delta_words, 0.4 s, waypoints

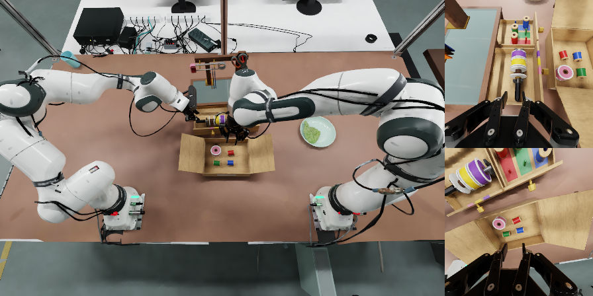R 35 852 367, -10 94 -33, 96 0 -29, 40. L -151 926 555, 45 89 4, 7 0 -100, 38. Camera 1027, -1 93 37, 100 1 0

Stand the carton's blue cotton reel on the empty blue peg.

R left 11 down 22 near 8 tipnear 2 ccw 22 L right 1 near 2 tipaway 0 close 1
